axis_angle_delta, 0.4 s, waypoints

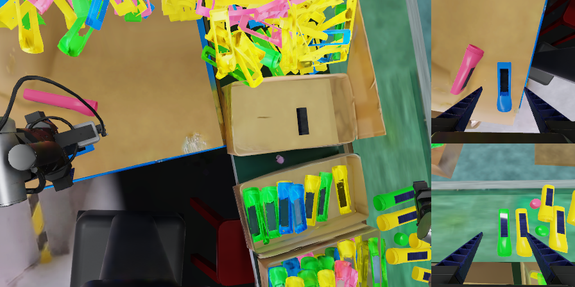R 196 -811 114, 17 -61 -77, -96 -28 1, 98. L 286 169 82, 8 -17 -98, -90 -43 0, 97. Camera 297 27 853, 4 -26 -96, 7 -96 27

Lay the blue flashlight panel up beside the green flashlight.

right position: 0.0 0.0 0.0; gripper: 9.8
left position: -0.1 0.0 0.0; rotation: 0.43 0.84 -0.33 0.1; gripper: 9.4
